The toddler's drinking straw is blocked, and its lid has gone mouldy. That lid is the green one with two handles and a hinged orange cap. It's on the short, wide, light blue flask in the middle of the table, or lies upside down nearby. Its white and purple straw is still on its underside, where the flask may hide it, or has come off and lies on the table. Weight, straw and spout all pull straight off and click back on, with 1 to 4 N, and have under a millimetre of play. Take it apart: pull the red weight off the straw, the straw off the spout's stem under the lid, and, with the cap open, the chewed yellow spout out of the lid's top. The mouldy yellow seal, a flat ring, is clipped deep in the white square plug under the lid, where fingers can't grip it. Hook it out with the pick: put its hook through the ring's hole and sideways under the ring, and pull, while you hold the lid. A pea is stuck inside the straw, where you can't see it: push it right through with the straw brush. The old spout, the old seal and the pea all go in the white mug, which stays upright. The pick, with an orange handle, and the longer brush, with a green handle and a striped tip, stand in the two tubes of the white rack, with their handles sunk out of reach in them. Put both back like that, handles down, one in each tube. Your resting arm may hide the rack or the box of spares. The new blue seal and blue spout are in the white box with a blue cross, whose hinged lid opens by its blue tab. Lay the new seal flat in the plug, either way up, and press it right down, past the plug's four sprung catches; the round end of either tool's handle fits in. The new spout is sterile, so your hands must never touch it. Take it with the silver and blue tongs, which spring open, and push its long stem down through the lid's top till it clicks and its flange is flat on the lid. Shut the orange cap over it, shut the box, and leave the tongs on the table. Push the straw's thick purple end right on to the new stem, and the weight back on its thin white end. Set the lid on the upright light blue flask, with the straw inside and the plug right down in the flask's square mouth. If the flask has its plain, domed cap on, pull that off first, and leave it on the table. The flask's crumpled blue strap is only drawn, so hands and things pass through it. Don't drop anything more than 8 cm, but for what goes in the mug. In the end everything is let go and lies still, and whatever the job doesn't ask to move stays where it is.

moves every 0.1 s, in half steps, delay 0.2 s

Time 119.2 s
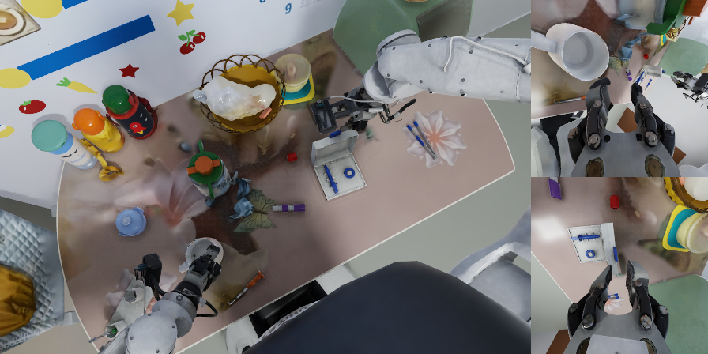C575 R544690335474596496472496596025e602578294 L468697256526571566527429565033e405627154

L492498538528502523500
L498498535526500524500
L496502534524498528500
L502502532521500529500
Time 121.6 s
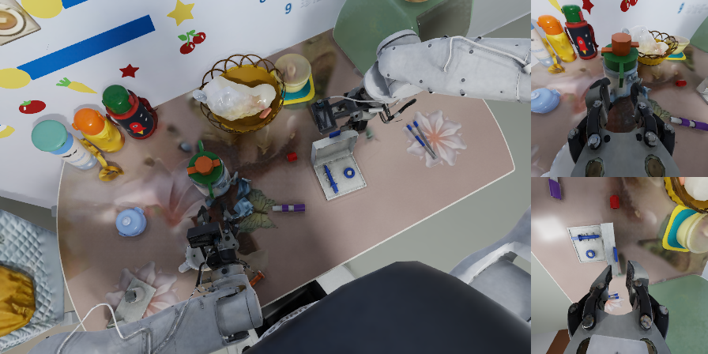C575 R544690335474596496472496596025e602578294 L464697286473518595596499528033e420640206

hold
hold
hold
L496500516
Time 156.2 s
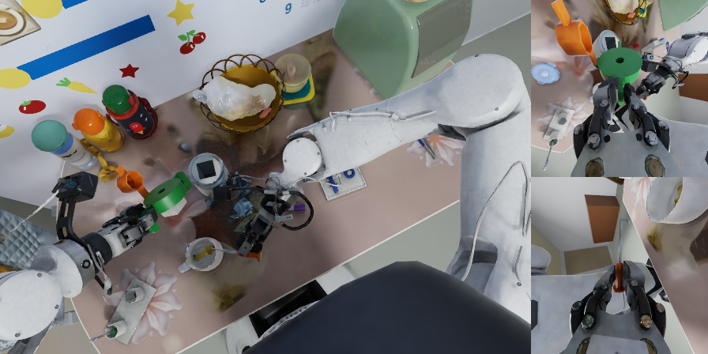C575 R484683255445536425517593532011e577608308 L444656272539574555585448509009e412566170

R497488510487508498490 L499506493494492490493
R496490507491504500490 L498506495495494493493
R497496505 L496502498
hold
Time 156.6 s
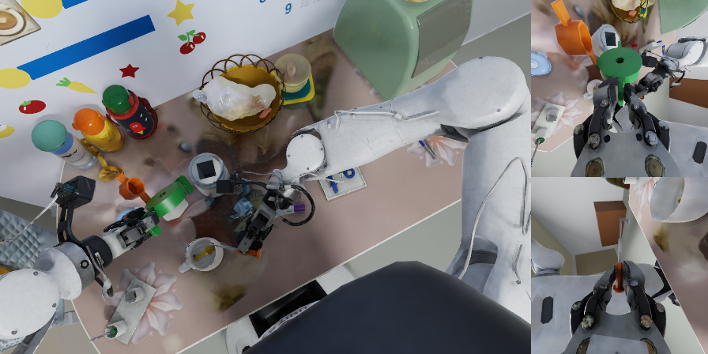C575 R484681256442530424519595523011e579609308 L444657271541574553580443517009e412567170

hold
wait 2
R498488508487508500490 L499506493495490488493
R496476516471514499490 L500514487487480478493
R497474519465516498490 L499520484484476474493
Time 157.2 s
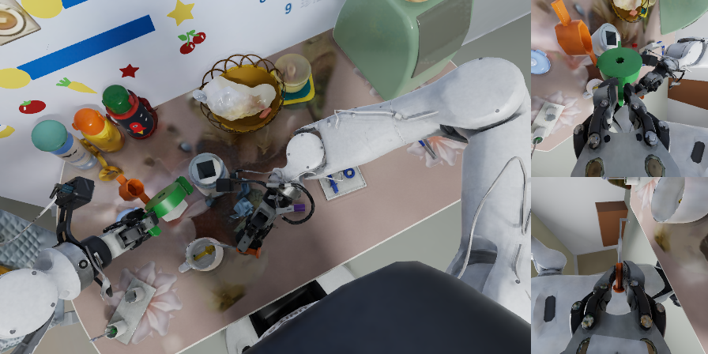C575 R483680257441527424519596520011e579610308 L444657270542574553579441519009e411568169

R495474518465514498490 L498518486484478474493
R495476518464514495490 L499516484483478476493
R495478518464512495490 L498516486483478476493
R496480516463512497490 L500514487483478476493
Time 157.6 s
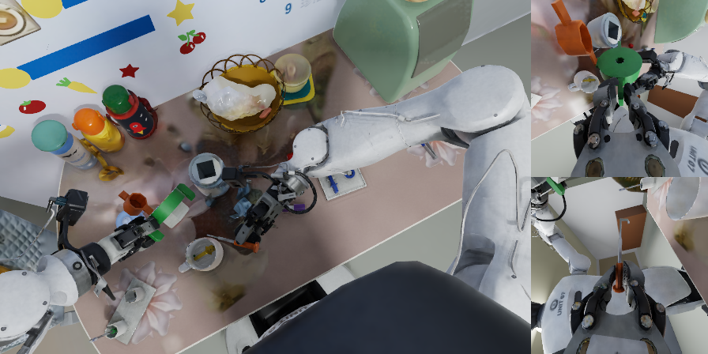C575 R482674260433510426521598494011e583615307 L444660267546571553562432538009e409571168

R494480517463512497490 L500514487481478475493e487528487
R495482515464510495490 L502512487483480476493e487528487
R495480515464508495490 L503510490486480475493
R494482512462506494490 L503510490483478476493
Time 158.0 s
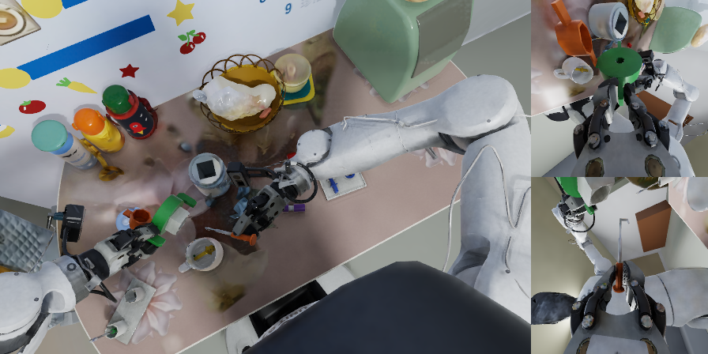C575 R481669264427492432522592466011e584621307 L444663265550570551542428556009e408575166

R494482512462506494490 L503510490483478476493
R494484512463506493490 L503510490483480476493
R492484512463506493490 L502510492482480478493
R492484512463506493490 L502508492482478478493
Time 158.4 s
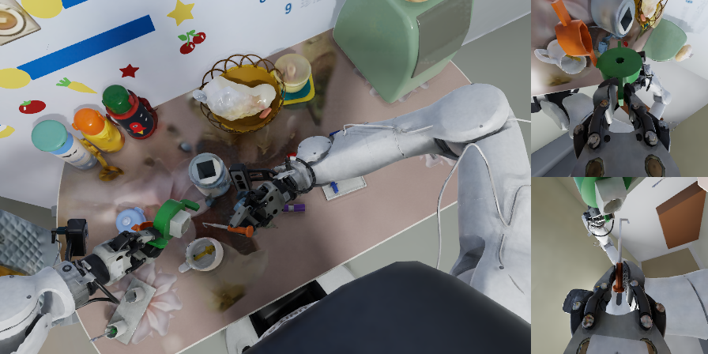C575 R480665267423478440523578442011e585625306 L445664263555566551519430569009e406578164

R493486510462504492490 L504506493484478478493e494520486
R494486508462504492490e512524490 L505508491484480478493
R492486507462502490490e513522491 L508504493484480478493
R492486507462502490490 L508504493482480478493
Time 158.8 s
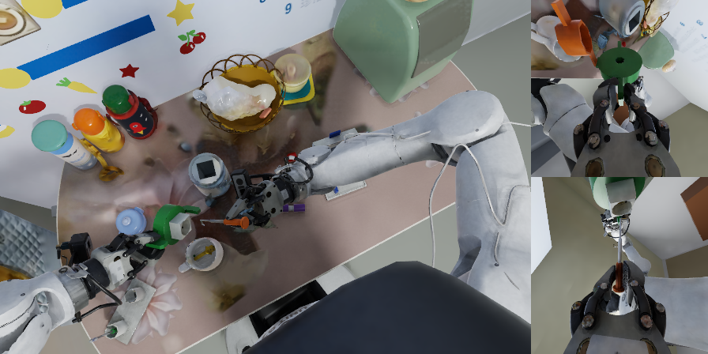C575 R478661270419467451524558422011e586629305 L446665261557563552496438579009e405581162

R492486507464502491490 L508504493482482478493
R492486507463502488490 L508506493483480480493
R490486506464502486490 L505506494483480480493e496516487
R496492500479500494490 L507504495490490488493
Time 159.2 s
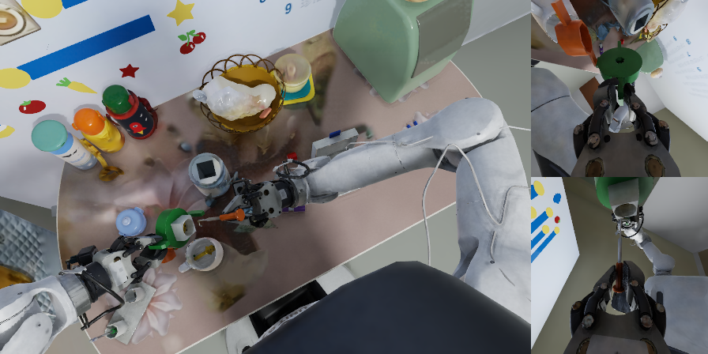C575 R476659272416462462526533409011e588632303 L447666260559561553475451583009e405583161

R496492500483500494490 L505500498492490489493
R494492504476500490490 L506498496489486486493
R495490502478498491490 L507502495491488487493
R494492504478500491490 L506502496490488488493
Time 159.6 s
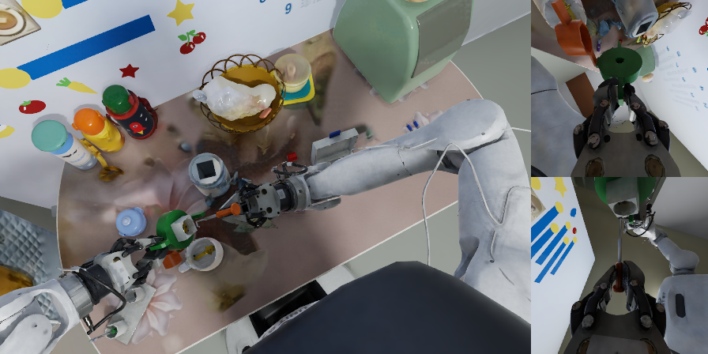C575 R475657273413462470526514404011e589633303 L448666260560559554461462584009e404585159

R493490505474500489490 L506502496488486485493
R495490502478498491490 L507502495488488487493
R498494499491500495490 L504502496494496495493
R500494500 L504500497
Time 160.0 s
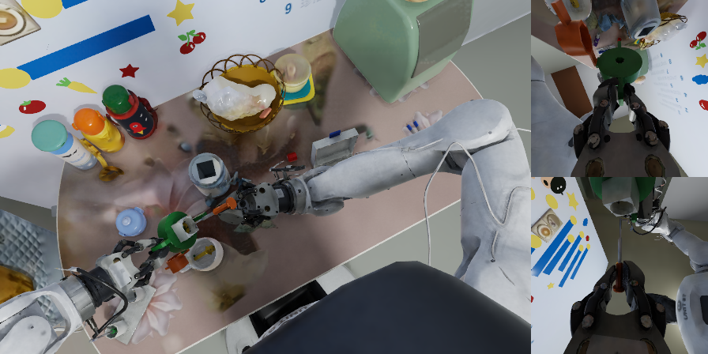C575 R473656274410464477527495404011e591632303 L448666259560557556450473582009e404585158

R500496500
hold
hold
hold
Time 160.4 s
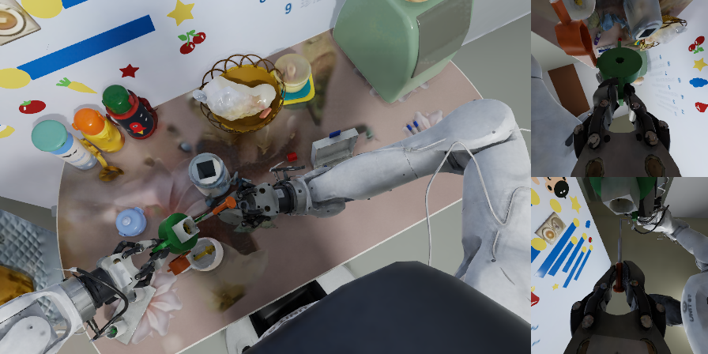C575 R473655274409464478526492404011e592632302 L449666259560557556449475582009e404585158

hold
R498502499491504500490
R497506501482512500490
R497510496479514498490
R496510496479512498490
R496508498479512501490
R497508496479514501490
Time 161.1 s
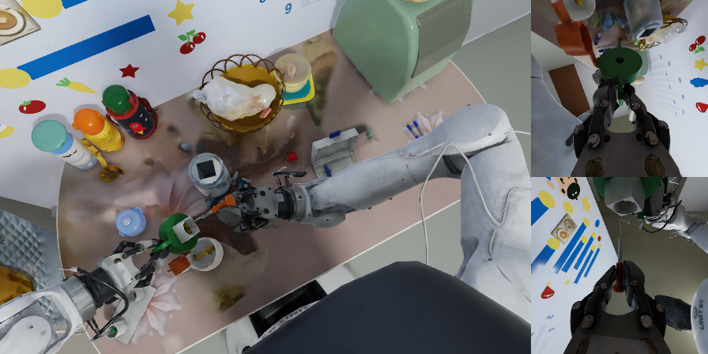C575 R473656275408463490518481403011e592635302 L449666259560557555449475582009e404585158

R498506495487508498490e509526487
R499502493e510516489
hold
hold
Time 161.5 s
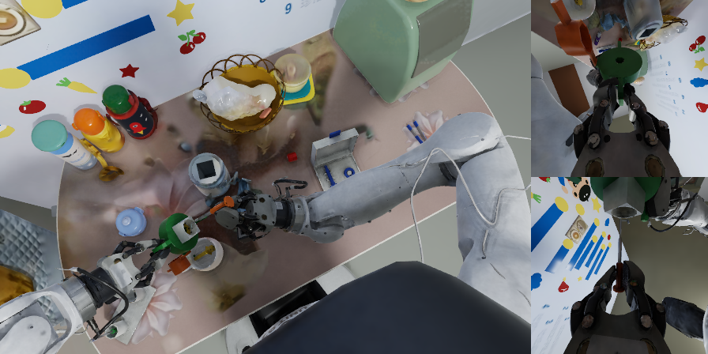C575 R472657275407463501511471405011e591639300 L449666259560557555449475582009e404585158

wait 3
R497504496
R494508495499500502490
R493510496
R491510495
R488508496501500503490e497524487
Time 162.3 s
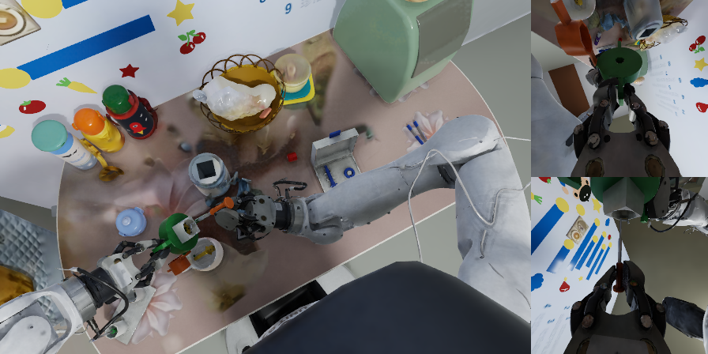C575 R472658275407463501511470405011e591641299 L449666259560557555449475582009e404585158

R491506495e502526487
R492510498
R490510497
R492506498
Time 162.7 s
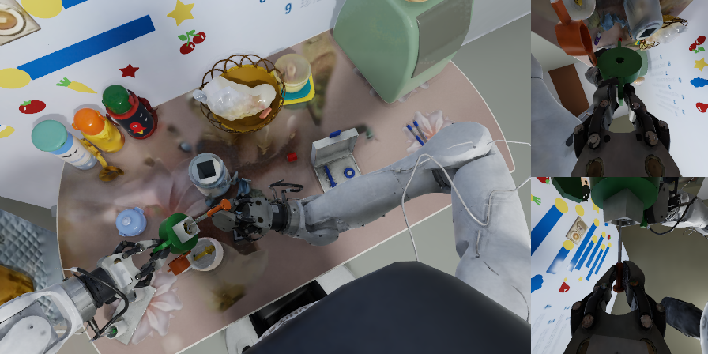C575 R470660274408462501511471405011e591644298 L449666259560557555449475582009e404585158

R490506497
R488508496e496518489
R492506498e502518487
R492506498
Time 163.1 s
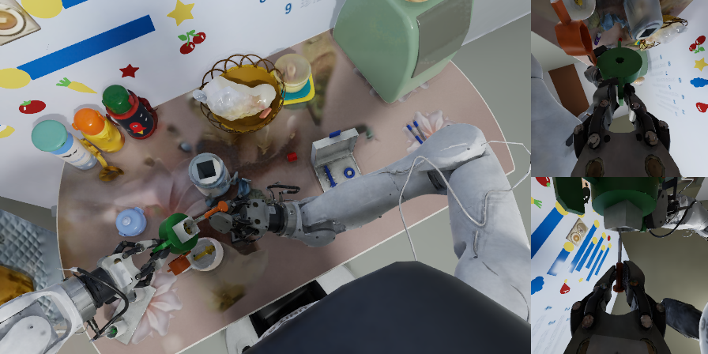C575 R468661273408462501511471405011e589646297 L449666259560557555449475582009e404585158

R490508497
R491506495
R491506495
R488508496
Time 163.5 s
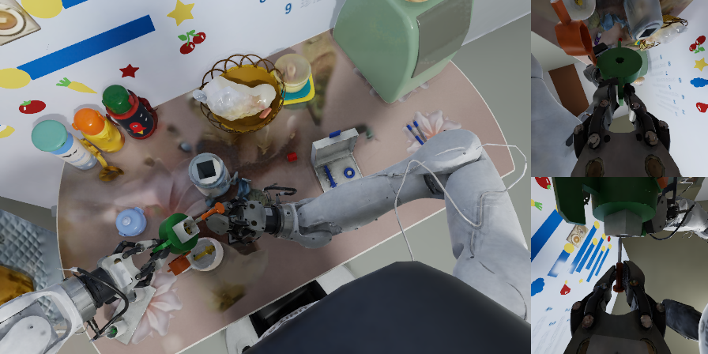C575 R467663273408462501511471405011e588649296 L449666259560557555449475582009e404585158

R491506495e498516490
R496502498e505512491
hold
hold
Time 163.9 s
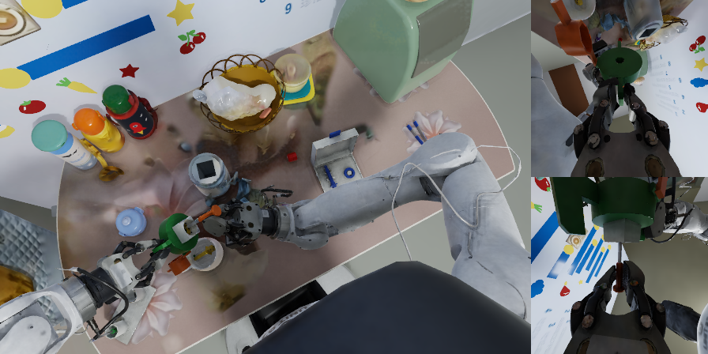C575 R465663272408461501512471405011e587650295 L449666259560557555449475582009e404585158

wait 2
R501500498
R503500495
R504500493
R503498490
R502500492
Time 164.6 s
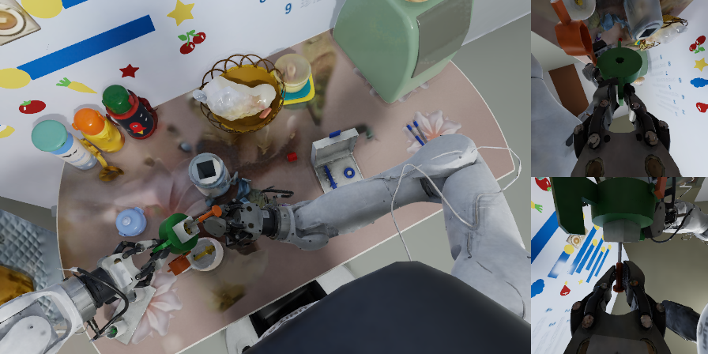C575 R465664271408461501511471405011e588651294 L449666259560557555449475582009e404585158

R501500494
R505498498
R509494500e514504494
R508494502e517502493
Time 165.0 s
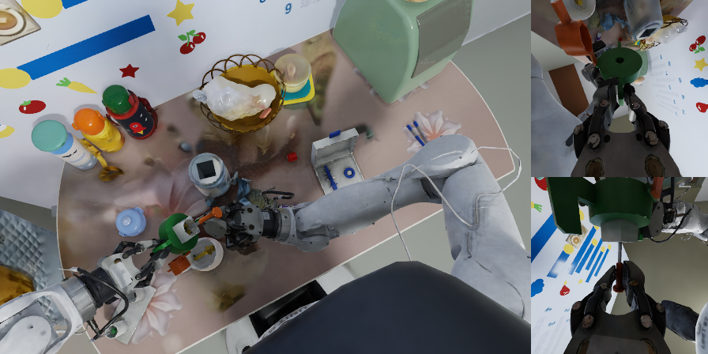C575 R466663271408461501511471405011e588651294 L449666259560557555449475582009e404585158

R510492503
R512488504
R513488505
R514484507
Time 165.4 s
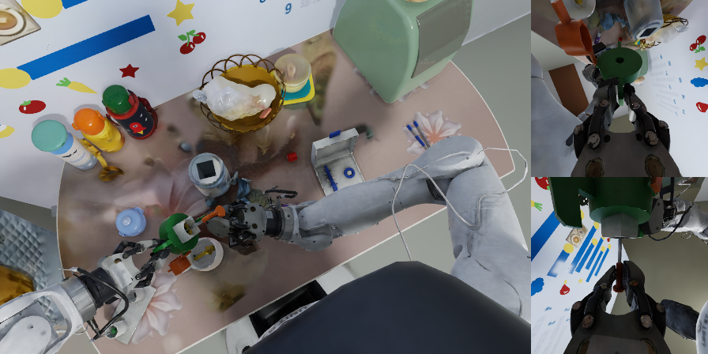C575 R467662271408462501511471405011e591651293 L449666259560557555449475582009e404585158

R518482509
R520480510
R521478511
R523478512
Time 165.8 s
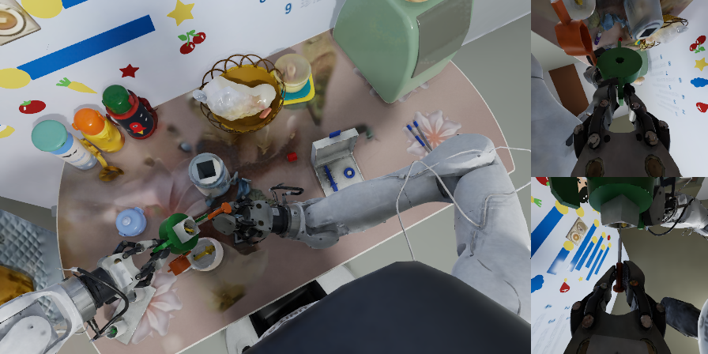C575 R471660273408462501511471405011e595648294 L449666259560557555449475582009e404585158

R525476513
R528476512
R528474512
R517484506
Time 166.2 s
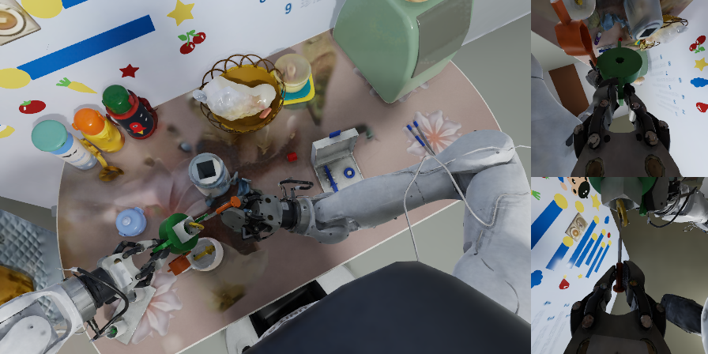C575 R476656275408462501511471405011e600645294 L449666259560557555449475582009e404585158

R505492503
R498496499
hold
hold
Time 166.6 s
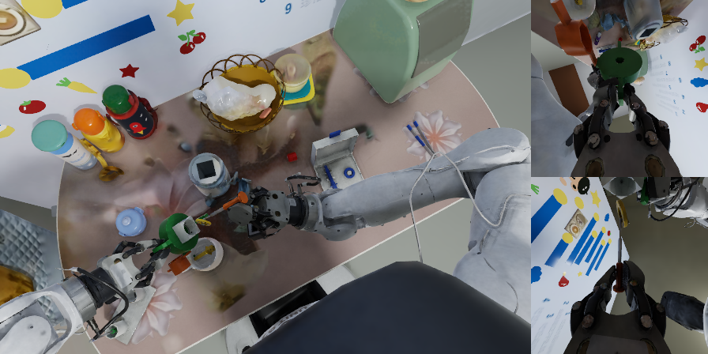C575 R479654276408462501511471405011e604642294 L449666259560557555449475582009e404585158

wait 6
R489524486501498494490 L472494497
R479550471502494487490 L445490493
R483544476501494489490 L451490495
R480544477501496489490 L465490498
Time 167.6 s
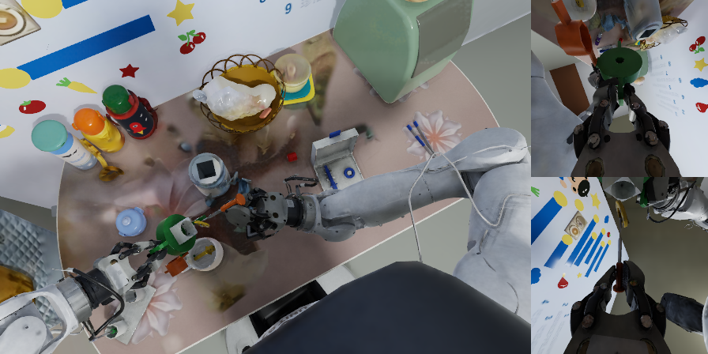C575 R477656275407464500511471405011e602643294 L446666258561558555449475583009e404586157

R474554471504496488490 L469488495
R481544475502496492490 L474492498
R479544476501496489490 L479492498
R472554472503494486490 L479490496
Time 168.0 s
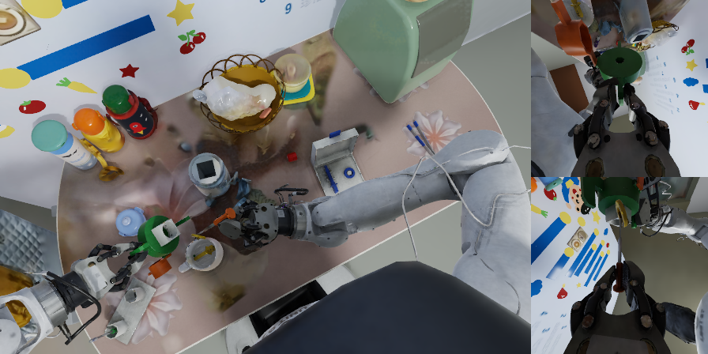C575 R472665270404471496513472405011e598646294 L438664257560558555449475582009e405586155

R480542477503494490490 L482492500
R483542480506496492490 L482492500
R480546478511496492490 L481492497
R485536481508496493490 L485494499
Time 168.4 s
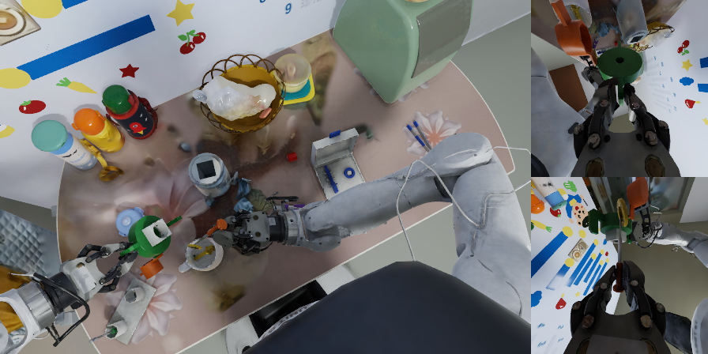C575 R468673265403478492514473405011e593649294 L434663257560558555449475582009e405586154

R495530484517496497490 L494498499
R497530483526496502490
R498522490517498502490
R501514489522498505490
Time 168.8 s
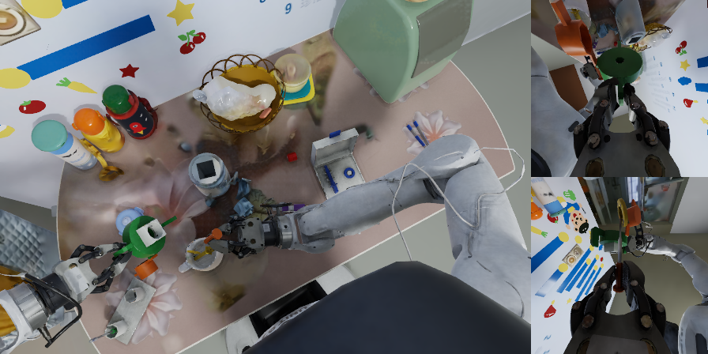C575 R465680261403482487516483403011e589651294 L432662257560558555449475582009e405586154

R503512486533496506490
R502510492521496502490
R501508494519498503490 Le504486506
R504510488524496505490 Le504484506
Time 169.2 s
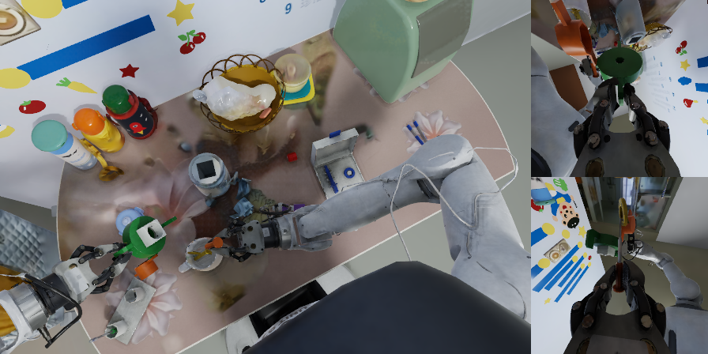C575 R465682259403481482518501402011e587651294 L432662257560557555449475582009e405586154

R504510488523496503490
R502508492523498503490
R503508490524496505490
R504508488524496505490
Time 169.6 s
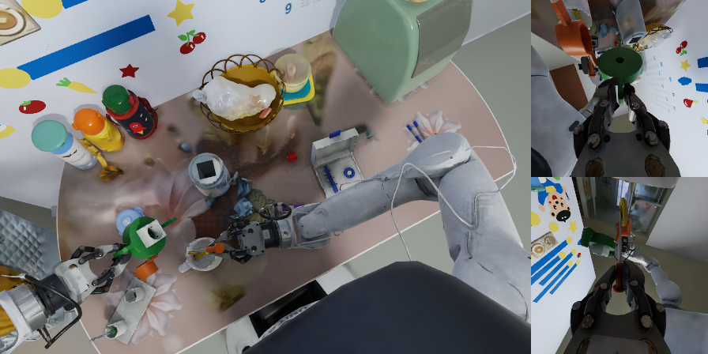C575 R466684257404482477520517404011e586650295 L432662256560558555449475582009e405585154

R503506495515498501490
R501504498
Re507506495
Re507506495
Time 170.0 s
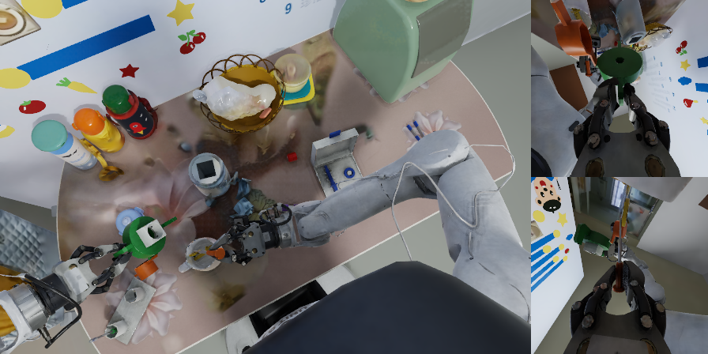C575 R466685255405483473521530407011e585649296 L432662257560557555449475582009e405585154

hold
hold
hold
hold
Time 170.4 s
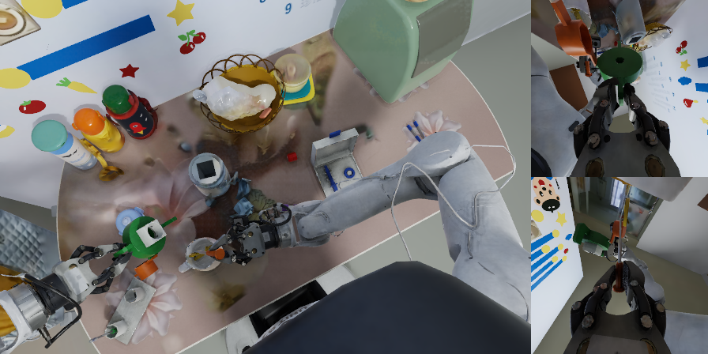C575 R466685255405483473521530407011e585650296 L432662257560557555449475582009e405585154

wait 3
R503504495514498503490
R504508488530496506490
R504510488537496507490
R502510487537494507490
R502510487535494506490
R502510487535496506490
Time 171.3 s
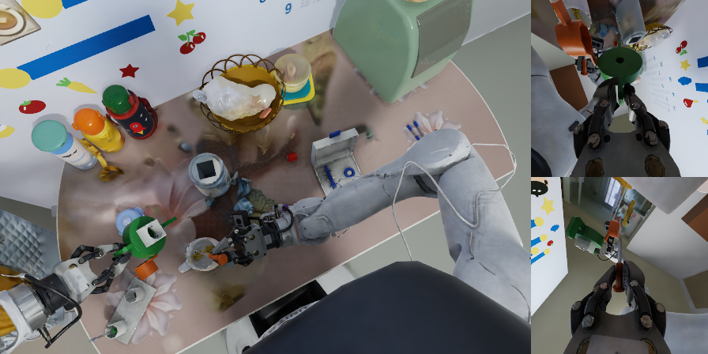C575 R467686253407485467522550416011e585649297 L432662257560557555449475582009e405585155

R503510486537496507490
R502508483537494507490
R501508485535494506490
R502508487535494506490
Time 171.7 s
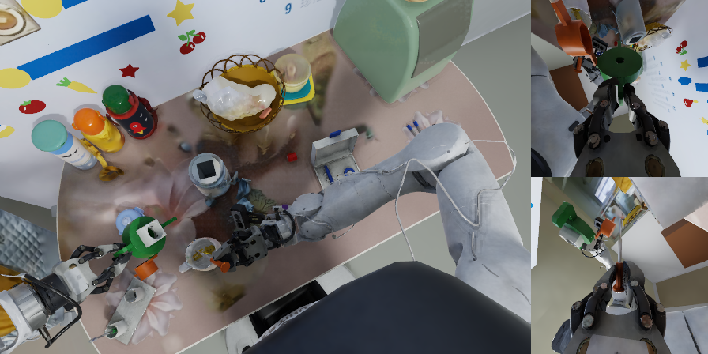C575 R468689250408490461521571433011e583646298 L432662257560557555449475582009e405585155

R504510488537494507490
R502510492537494507490
R502512492535494506490
R503512495535494506490e497490505
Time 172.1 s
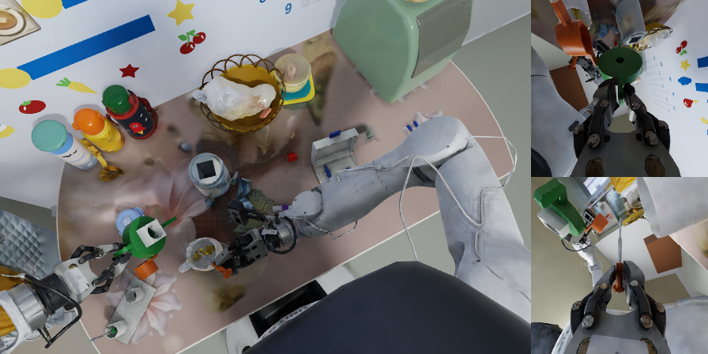C575 R468691248410497456520587455011e581643300 L432662257560557555449475582009e405585155

R503514495537494507490e498492504
R501514498536496509490
R501506498520498505490
R503506495519496503490
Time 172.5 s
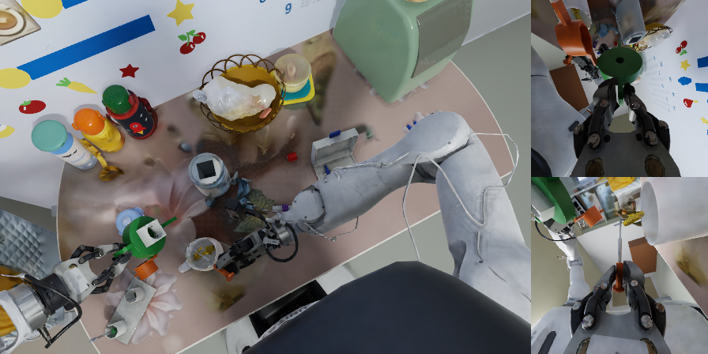C575 R469694247412505453516597480011e580640301 L432662257560557555449475582009e405585155

R503510495527496505490
R499508497521496504490
R500508496521496504490
R502512496529496506490
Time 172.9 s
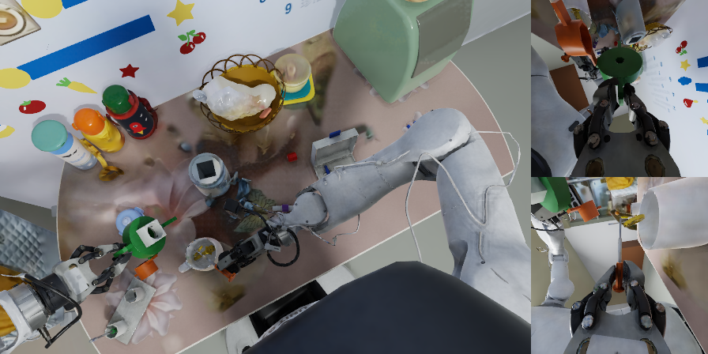C575 R469696247413510452513599496011e580639302 L432662257560557555449475582009e405585155

R503508495522496505490
R500502496508498502490
hold
hold
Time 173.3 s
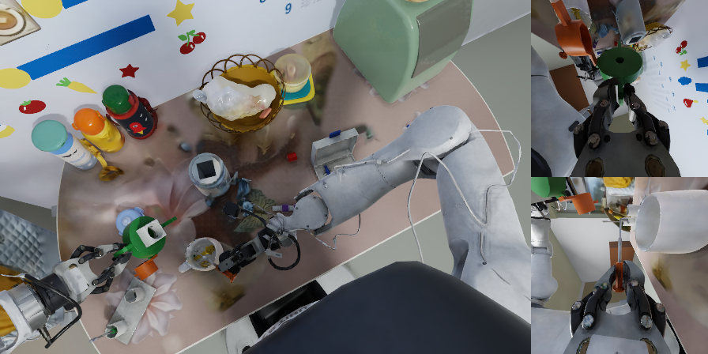C575 R470698247413515452510599512011e579638303 L432662257560557555449475582009e405585155

hold
hold
hold
hold
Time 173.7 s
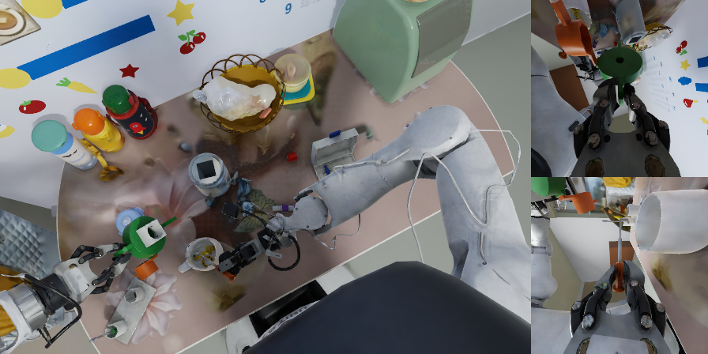C575 R470698246414515452510599512011e579637303 L432662257560557555449475582009e405585155

R512486504506498501490
R522474509513496500490
R537484519523494498490
R548500524530492499490
R559514530534492499490
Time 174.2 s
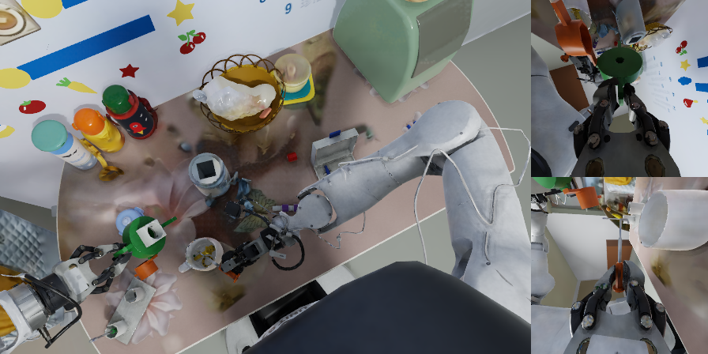C575 R473696247415519451510598519011e582634304 L432662257560557555449475582009e405585155

R562520532537490498490
R563520530536490496490
R562520529536490496490
R562520529535488498490
